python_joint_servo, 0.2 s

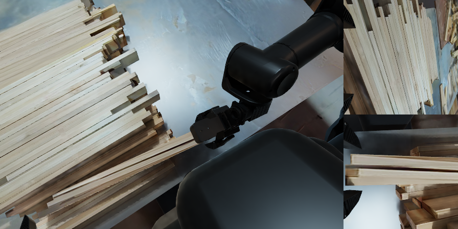R joints 106 -122 -97 -152 -107 72 -32, 181 -92 114, 5 34 -94, 99 -13 0, 65. L joints 49 28 84 -149 49 61 -53, 263 425 271, 74 -35 -57, -41 -91 2, 94. Camera 161 44 787, 19 -12 -97, -54 -84 0
right.servo_j([1.849, -2.132, -1.690, -2.649, -1.860, 1.254, -0.564])
right.gripper.move(0.065)
left.servo_j([0.857, 0.486, 1.464, -2.594, 0.855, 1.060, -0.931])
left.gripper.move(0.094)

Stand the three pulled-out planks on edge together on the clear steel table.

right.servo_j([1.834, -2.194, -1.642, -2.613, -1.813, 1.163, -0.542])
right.gripper.move(0.068)
